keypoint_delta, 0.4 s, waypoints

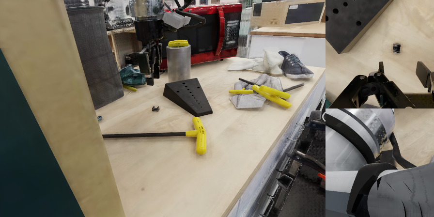R -44 184 510, -2 100 1, -30 0 -95, 53. Camera 293, -4 50 87, 100 8 0

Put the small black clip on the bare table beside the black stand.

R502504499503500498505499498
